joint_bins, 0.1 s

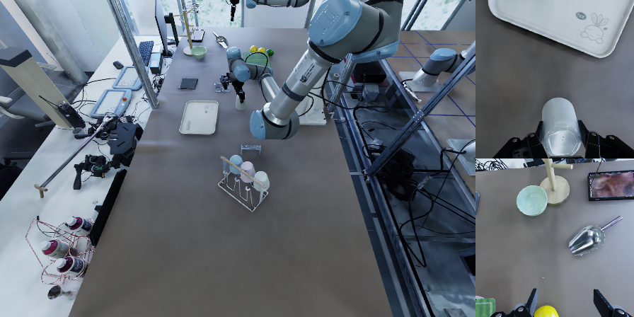R joints 89 -95 100 -81 138 12, 496 -766 245, 15 7 -99, -3 -100 -7, 88. L joints -30 -142 -84 -87 -117 -91, 409 3 94, -11 -4 -99, 37 -93 0, 62. Camera 376 1125 1004, 3 -58 -81, -100 -4 -1

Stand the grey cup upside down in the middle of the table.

128 128 128 128 128 128 255 133 123 132 125 130 123 64
